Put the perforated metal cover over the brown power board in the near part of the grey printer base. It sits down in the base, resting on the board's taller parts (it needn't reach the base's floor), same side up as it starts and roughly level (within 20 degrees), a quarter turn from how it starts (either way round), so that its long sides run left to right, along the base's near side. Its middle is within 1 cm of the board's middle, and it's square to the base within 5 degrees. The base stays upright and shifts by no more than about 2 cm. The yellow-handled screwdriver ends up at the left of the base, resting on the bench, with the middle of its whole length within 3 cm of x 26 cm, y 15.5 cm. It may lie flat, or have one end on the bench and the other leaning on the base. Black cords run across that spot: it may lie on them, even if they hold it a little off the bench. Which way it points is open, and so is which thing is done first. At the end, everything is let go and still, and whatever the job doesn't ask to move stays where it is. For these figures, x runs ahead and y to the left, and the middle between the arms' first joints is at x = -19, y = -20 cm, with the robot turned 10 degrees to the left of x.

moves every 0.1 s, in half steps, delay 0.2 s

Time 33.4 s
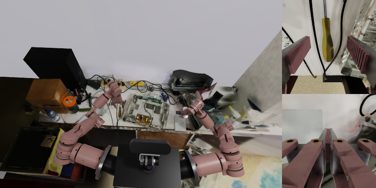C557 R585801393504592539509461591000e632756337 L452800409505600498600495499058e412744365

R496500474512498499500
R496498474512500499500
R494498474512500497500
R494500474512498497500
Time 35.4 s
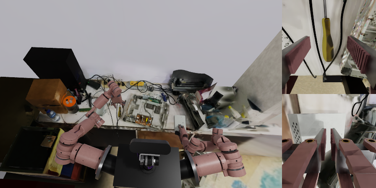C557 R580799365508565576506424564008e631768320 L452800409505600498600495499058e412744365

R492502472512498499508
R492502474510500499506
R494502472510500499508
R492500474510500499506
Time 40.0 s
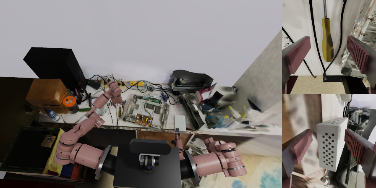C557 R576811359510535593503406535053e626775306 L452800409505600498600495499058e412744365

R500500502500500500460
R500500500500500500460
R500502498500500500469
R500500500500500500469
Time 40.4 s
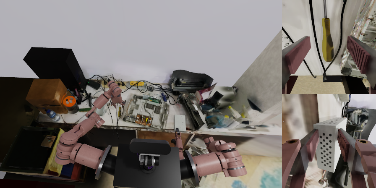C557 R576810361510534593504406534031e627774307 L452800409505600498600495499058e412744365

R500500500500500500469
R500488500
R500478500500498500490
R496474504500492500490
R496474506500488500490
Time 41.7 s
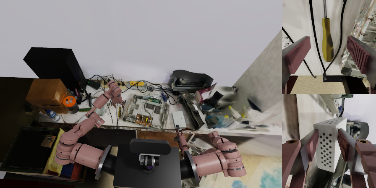C557 R575798363492535593497406535031e636768316 L452800409505600498600495499058e412744365

R496474504500490500490
R498472506500490500490
R498474506500492500490
R498474506502492500490
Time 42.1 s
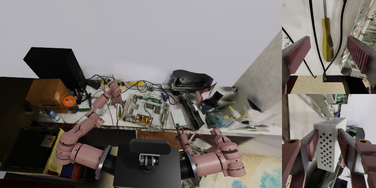C557 R573792364484535592494406535031e640764321 L452800409505600498600495499058e412744365

R498484502
R500496502
hold
hold
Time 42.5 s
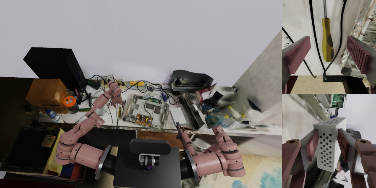C557 R573789365481535592493406534031e642761323 L452800409505600498600495499058e412744365

R490496503500498502490e498498504
R464486508505490508490e493490518
R431474515511480513490e486480537
R403464516515470517490e481470551
R381456512517460521490e476456564
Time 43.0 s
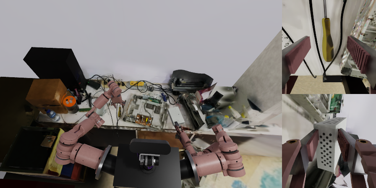C557 R567786366474531591495405531031e641759327 L452800409505600498600495499058e412744365

R370456504517454521490e471444572
R369462492515450517490e467432574
R375472482513446511490e465420572
R388488479508444503490e464406570
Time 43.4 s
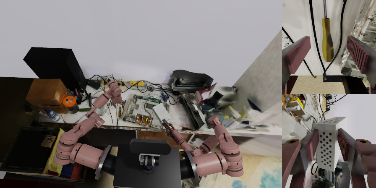C557 R540778367442515580503402520030e636749340 L452800409505600498600495499058e412744365

R409506480506446494490e464396562
R433520490505452488490e463394552
R460530505503458482490e465392540
R481534519500466476490e468392530
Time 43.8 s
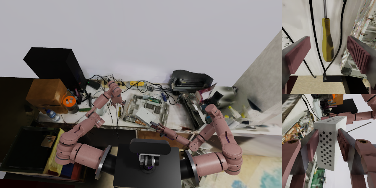C557 R517778361414512550496401516030e628729354 L452800409505600498600495499058e412744365

R498532536502476472490e473400518
R509526546502484474490e477412510
R515518547501490478490e480428503
R517512539503494482490e486446501
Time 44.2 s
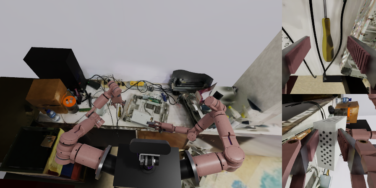C557 R514786366408529528474404513030e621708360 L452800409505600498600495499058e412744365

R510504525501498490490e492470499
R503500510e498490500
hold
hold
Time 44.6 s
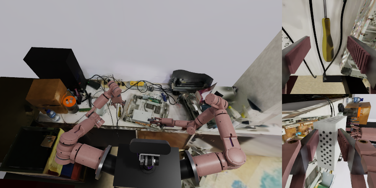C557 R516788372411539525463408512030e619698360 L452800409505600498600495499058e412744365

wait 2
R504506500
R508512501
R510516501502502498490
R510516501
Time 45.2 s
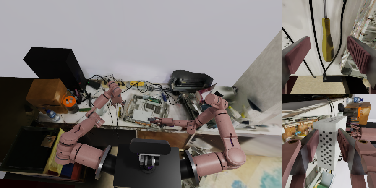C557 R517789373411539524463408511030e619698360 L452800409505600498600495499058e412744365

R508516499500502498490
R508516501
R504518500
R502518500
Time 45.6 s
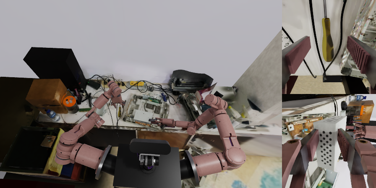C557 R519792373412540526462408512030e619700360 L452800409505600498600495499058e412744365

R500518498
R500518498
R500514500
R500512500
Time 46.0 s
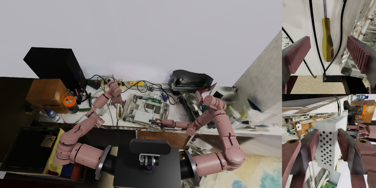C557 R520797373412540527462408512030e619704361 L452800409505600498600495499058e412744365

R500510500
R500510500
R500510500
R500510500
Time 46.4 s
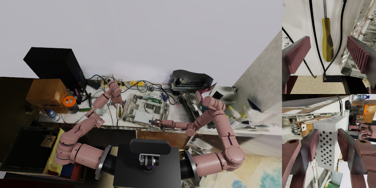C557 R520799373412540527462408512030e619706360 L452800409505600498600495499058e412744365

R498502500500500500514
R496496500500500500508
R498494500500500500510
R498494500
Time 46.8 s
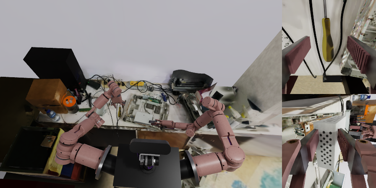C557 R520800373412540527462408512034e619708360 L452800409505600498600495499058e412744365

R504494498
R512494497
R514494497
R514494497
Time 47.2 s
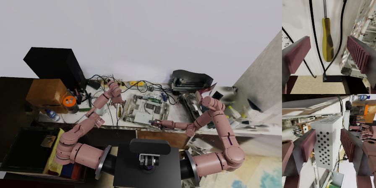C557 R520799373412540526462408512040e619707360 L452800409505600498600495499058e412744365

R514494495
R514494495
R516490497
R520484495
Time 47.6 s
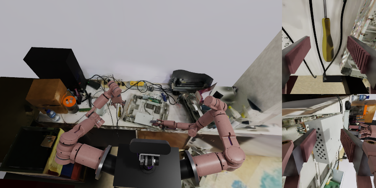C557 R523798372412540526462408512040e621705360 L452800409505600498600495499058e412744365

R516480495500500500505
R512478497500500500505
R510476499500500500508
R508474499500500500506
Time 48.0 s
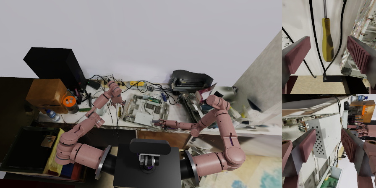C557 R526794371412540526462408512043e624701360 L452800409505600498600495499058e412744365

R506474500500500500509
R504474500500500500506
R504472498500500500509
R506472498500500500506
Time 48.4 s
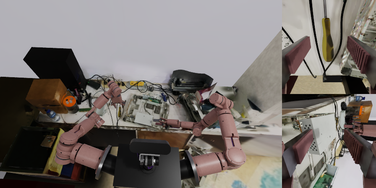C557 R527789370412540526462408512052e626696359 L452800409505600498600495499058e412744365

R504486500
hold
hold
hold
